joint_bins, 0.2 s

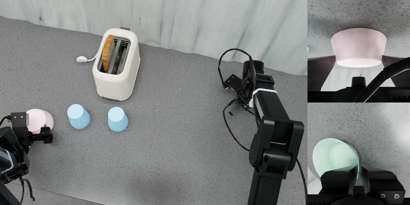R joints -4 146 114 -42 12 -50, 532 -330 39, 22 -23 -95, -66 68 -32, 3. L joints 33 118 32 45 18 15, 356 426 44, 74 13 -66, -17 99 1, 83. Camera 64 -4 991, 41 2 -91, 9 -100 2

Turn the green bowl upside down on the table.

126 124 126 128 124 126 0 130 122 126 121 131 130 255
